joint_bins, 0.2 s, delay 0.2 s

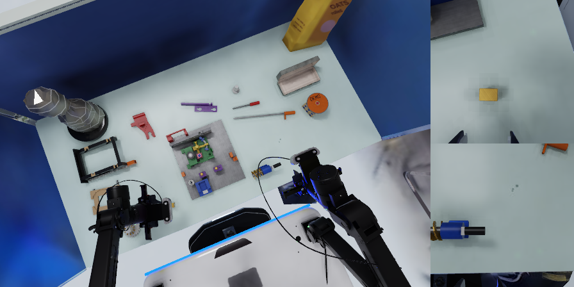R joints 9 55 60 -67 4 8, 221 -282 194, 47 -1 -88, -1 -100 0, 21. L joints -9 98 65 -59 28 95, 273 171 65, -12 -47 -88, -97 26 0, 30. Camera 284 -35 968, 14 -6 -99, -37 -93 0

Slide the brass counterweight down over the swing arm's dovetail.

128 128 128 128 128 128 61 128 128 128 128 128 128 87
